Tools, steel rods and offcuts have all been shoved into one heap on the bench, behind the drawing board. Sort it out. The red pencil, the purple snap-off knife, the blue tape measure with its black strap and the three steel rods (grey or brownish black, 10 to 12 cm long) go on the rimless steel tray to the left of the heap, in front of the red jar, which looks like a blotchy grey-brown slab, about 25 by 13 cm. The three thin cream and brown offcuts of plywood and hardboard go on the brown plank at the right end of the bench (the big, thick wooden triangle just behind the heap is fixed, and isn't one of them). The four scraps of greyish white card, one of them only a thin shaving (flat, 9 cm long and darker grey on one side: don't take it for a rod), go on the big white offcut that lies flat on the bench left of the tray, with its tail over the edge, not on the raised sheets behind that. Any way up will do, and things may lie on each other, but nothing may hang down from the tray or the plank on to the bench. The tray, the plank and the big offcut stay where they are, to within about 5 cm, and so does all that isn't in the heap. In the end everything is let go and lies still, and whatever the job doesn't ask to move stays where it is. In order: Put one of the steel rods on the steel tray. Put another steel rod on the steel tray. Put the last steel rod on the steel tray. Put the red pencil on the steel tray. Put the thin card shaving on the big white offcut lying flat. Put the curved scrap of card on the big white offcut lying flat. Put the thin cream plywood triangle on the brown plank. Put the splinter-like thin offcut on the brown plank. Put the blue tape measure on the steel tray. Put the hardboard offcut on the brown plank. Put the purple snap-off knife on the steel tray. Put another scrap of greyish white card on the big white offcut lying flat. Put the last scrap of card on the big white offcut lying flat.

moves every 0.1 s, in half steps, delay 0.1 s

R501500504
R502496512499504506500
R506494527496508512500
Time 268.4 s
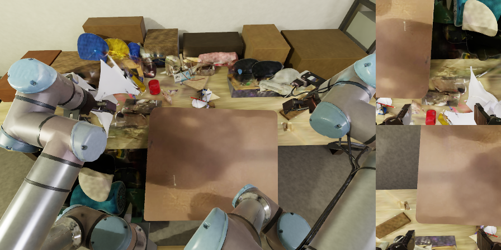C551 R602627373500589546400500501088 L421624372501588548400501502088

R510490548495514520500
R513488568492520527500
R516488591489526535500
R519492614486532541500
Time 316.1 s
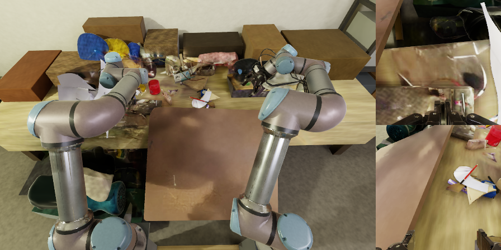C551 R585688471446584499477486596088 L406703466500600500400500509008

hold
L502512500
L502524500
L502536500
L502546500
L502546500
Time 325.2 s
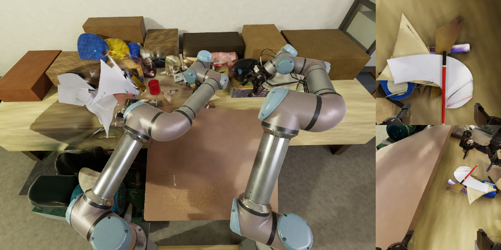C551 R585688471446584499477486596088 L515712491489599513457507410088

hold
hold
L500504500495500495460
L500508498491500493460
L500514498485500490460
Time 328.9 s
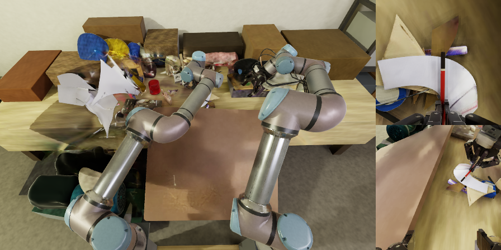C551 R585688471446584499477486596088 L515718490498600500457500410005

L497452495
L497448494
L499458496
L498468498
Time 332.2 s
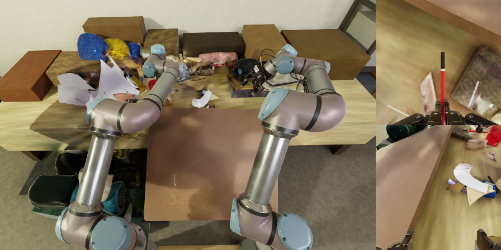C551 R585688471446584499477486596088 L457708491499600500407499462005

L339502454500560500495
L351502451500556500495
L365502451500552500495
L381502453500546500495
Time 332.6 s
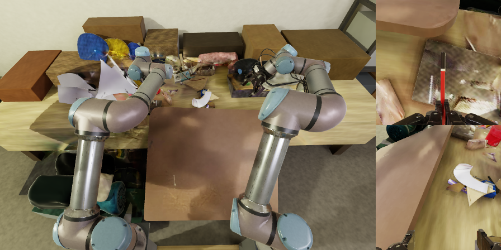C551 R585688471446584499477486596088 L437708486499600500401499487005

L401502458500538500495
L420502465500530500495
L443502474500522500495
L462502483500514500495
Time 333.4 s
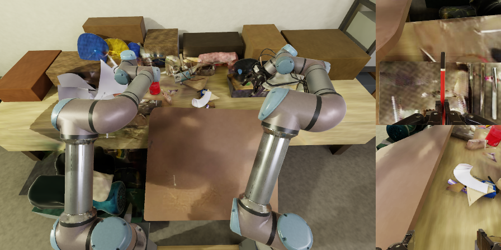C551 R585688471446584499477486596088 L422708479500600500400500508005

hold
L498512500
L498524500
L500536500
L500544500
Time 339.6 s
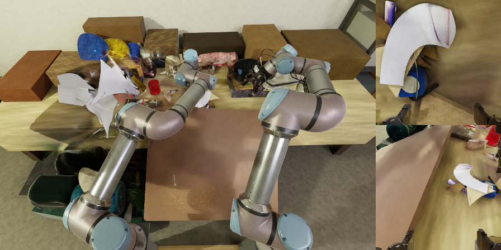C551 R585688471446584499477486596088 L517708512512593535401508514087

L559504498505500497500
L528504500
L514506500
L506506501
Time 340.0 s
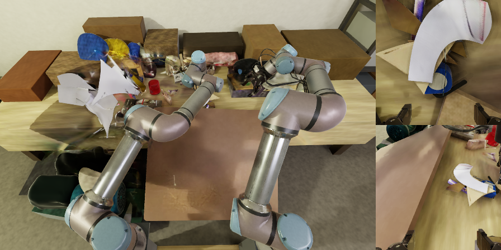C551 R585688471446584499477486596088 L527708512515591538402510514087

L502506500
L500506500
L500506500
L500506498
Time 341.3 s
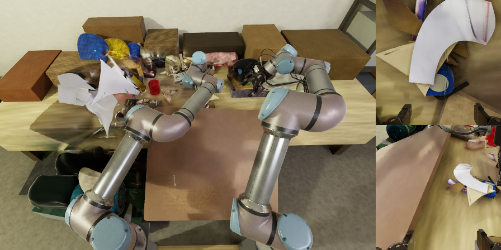C551 R585688471446584499477486596088 L527709512514592538401510514087

hold
hold
L498502500500500502460
L498508500501500506460
L496514497501500508460
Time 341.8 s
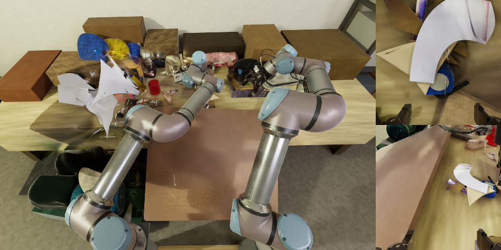C551 R585688471446584499477486596088 L527708512514592538401510514088

L498518498501500510490
L499520496500500512460
L497524495500500512460
L499524496500500512463
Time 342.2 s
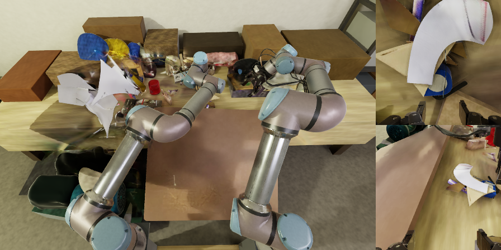C551 R585688471446584499477486596088 L527709511511592538401506514049

L499522496500500512465
L498530498499500510471
L500538502499500506482
L499540504499500504495
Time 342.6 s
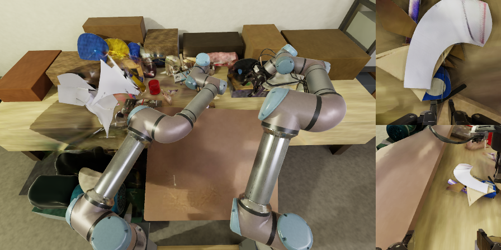C551 R585688471446584499477486596088 L527711511506592539401501514016

L501538504
L501532504
L501528504
L502522502
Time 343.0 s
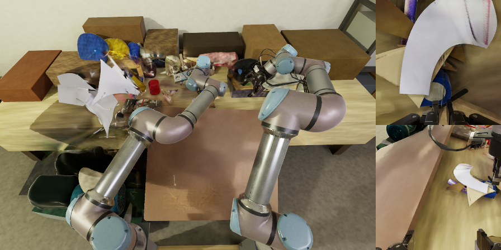C551 R585688471446584499477486596088 L527715512505592538401500514013

L502518502
L500514500
L500510500
L500508500500502500487
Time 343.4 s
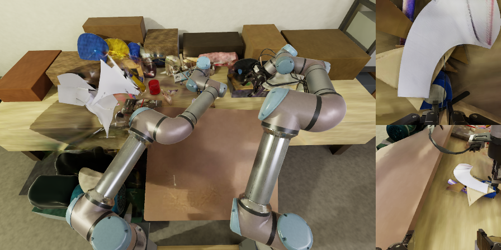C551 R585688471446584499477486596088 L527717512505592539401500514013

L500508500500502500487
L500508500500500500487
L500508500
L498508498498500500494
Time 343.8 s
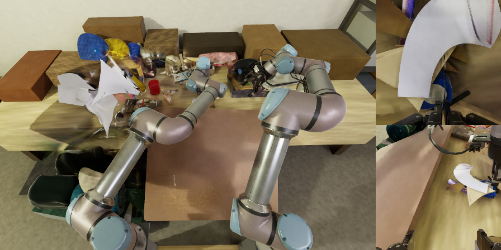C551 R585688471446584499477486596088 L527717512506592539401500514004

L498508498
L498508498
L498508498
L498506500
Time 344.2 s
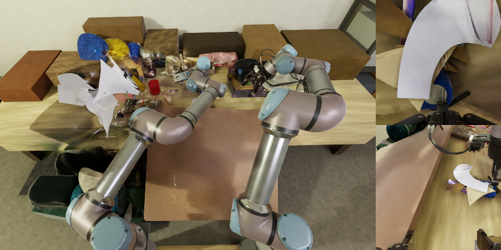C551 R585688471446584499477486596088 L527717512506592539401500514001

L498506500
L498508500
L498506500
L497496495
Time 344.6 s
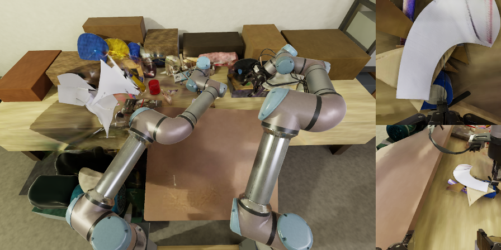C551 R585688471446584499477486596088 L527717512506592538401500514001

L495486491
L494474487
L492464483
L492456483
L493456481
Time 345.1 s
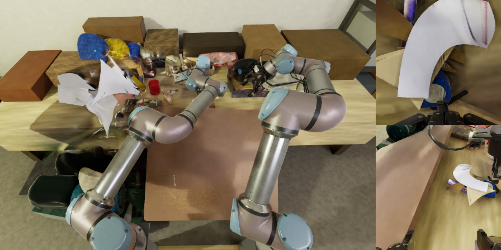C551 R585688471446584499477486596088 L526715511506592538401500514001

L494464483
L493468479
L490472472
L488474468
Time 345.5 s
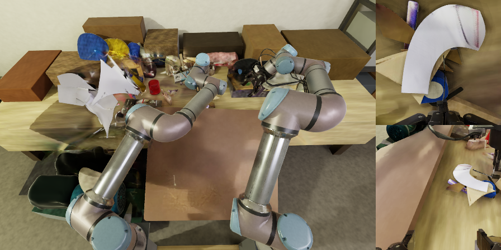C551 R585688471446584499477486596088 L525710509506592538401500514001

L487474464
L485476460
L485476460
L485478462
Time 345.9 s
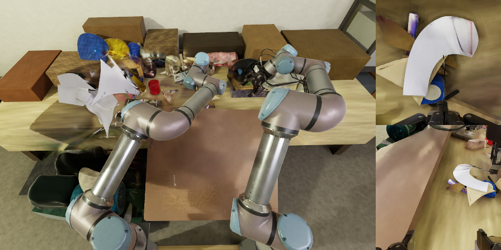C551 R585688471446584499477486596088 L524707505506592538401500514001

L488484470
L493488479
L496494487
L499498494
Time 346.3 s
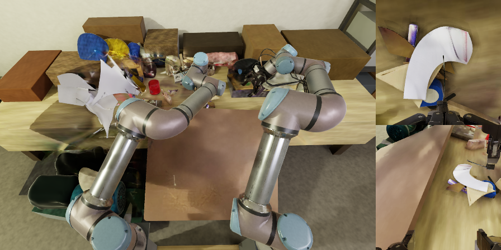C551 R585688471446584499477486596088 L522704501506592538401500514001

hold
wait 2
L473500504
L397502516500498502499
L282504527498494502499
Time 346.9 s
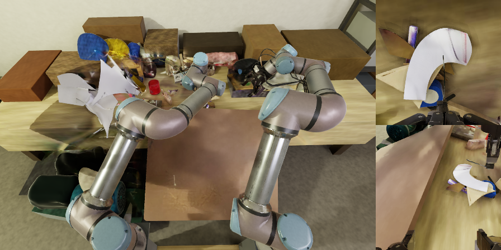C551 R585688471446584499477486596088 L521704501506592538401500514001

L293504524498494502499
L190506520496492501499
L254506511498494502499
L154508491496492501499
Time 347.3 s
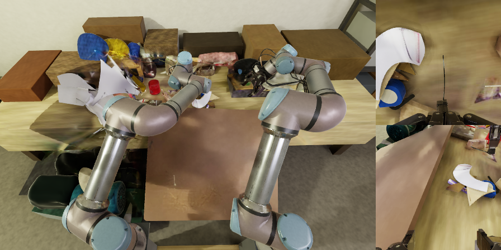C551 R585688471446584499477486596088 L496705504504593537401500512001

L225506487498492502499
L292504484
L208508454498492500499
L272506459498494500499
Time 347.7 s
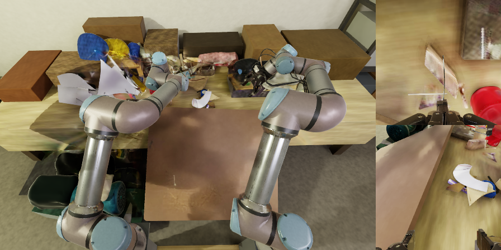C551 R585688471446584499477486596088 L463705503502593536400499509001

L159510413498492500499
L228508424498492500499
L295506438
L236508395498492500499
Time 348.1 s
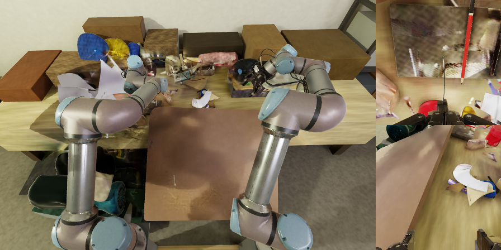C551 R585688471446584499477486596088 L429706496501593536400499506001

L298506414
L226510362500492498499
L288508386500494498499
L260510352500492498499
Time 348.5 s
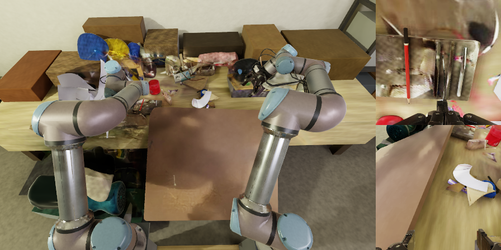C551 R585688471446584499477486596088 L401707485500594535400500503001

L322508385
L322508371
L356506389500496500499
L397506415
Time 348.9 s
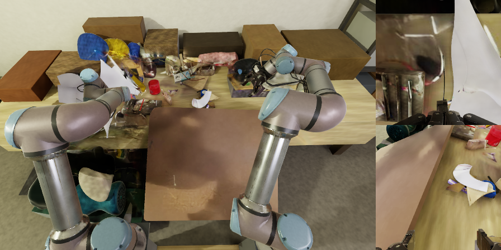C551 R585688471446584499477486596088 L377708469500594535400500500001

L433504444
L464502469
L482502483
L491500493
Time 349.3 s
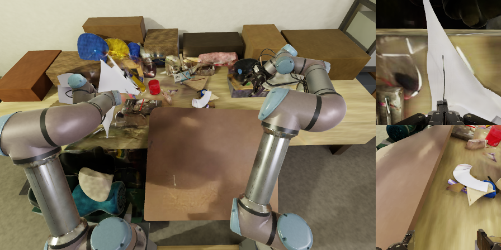C551 R585688471446584499477486596088 L367708461500594535400500499001

L497500495
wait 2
L495508507
L492516517
L489524525
L485530532
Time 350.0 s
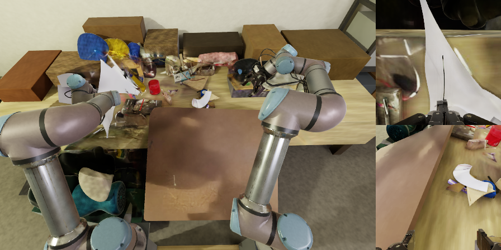C551 R585688471446584499477486596088 L366709461500594535400500499001

L485532534
L485534536
L488528531
L488530529
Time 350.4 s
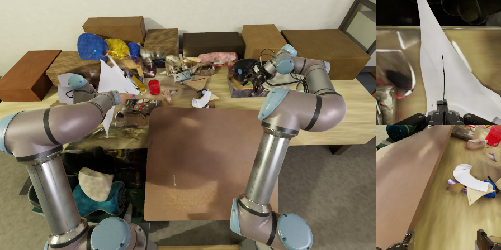C551 R585688471446584499477486596088 L365712465500594535400500499001

L488534527
L488538527
L488540529
L488542529
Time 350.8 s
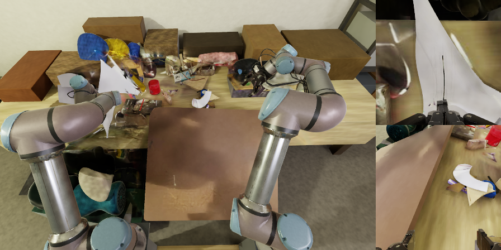C551 R585688471446584499477486596088 L364716468500594535400500499001

L488542529
L491538521
L494536515
L497528508
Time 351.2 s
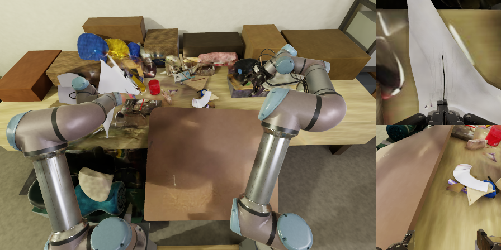C551 R585688471446584499477486596088 L362720472500594535400500499001

L497522504
L498516502500500500514
L498510502500500500511
L498508502500500500511
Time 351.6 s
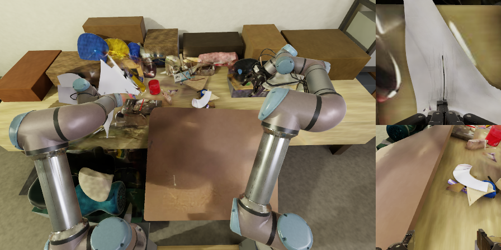C551 R585688471446584499477486596088 L362723472500594535400500499001

L500506500500500500511
L500506500
L500504500
L500504500
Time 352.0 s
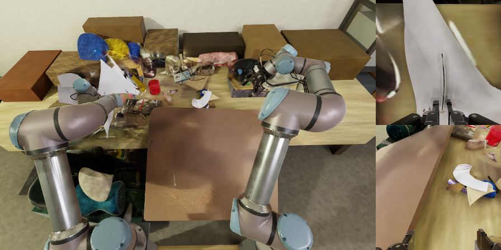C551 R585688471446584499477486596088 L362723472500593536400500499012

L500506500
L500506500
L500506500
L500506500
L500506500
L500504500
L500490498500500500540
L501476494500500500540
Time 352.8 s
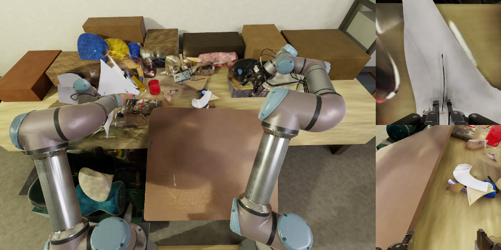C551 R585688471446584499477486596088 L362724472500593535400500499012

L501464492500500500540
L503452490500500500540
L504450488500500500540
L504448488500500500540
